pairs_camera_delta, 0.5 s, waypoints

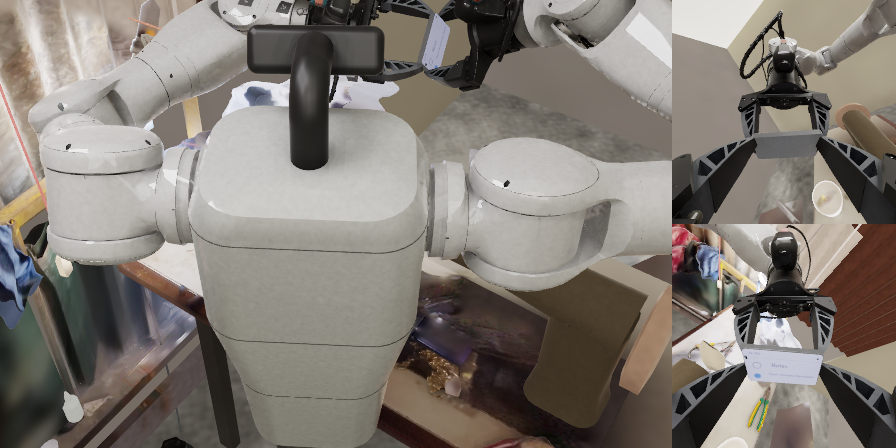R 150 -252 1182, -64 4 76, 20 -95 22, 83. L 124 -259 1173, 96 18 -19, -22 95 -20, 83. Camera 1093, 0 -69 -72

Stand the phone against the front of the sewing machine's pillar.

R: position x=+7 y=+3 z=-8 rotation rx=-0.1 ry=+0.0 rz=+0.0 grip=-15 | L: position x=+1 y=+0 z=-2 rotation rx=+0.1 ry=+0.1 rz=-0.1 grip=+7
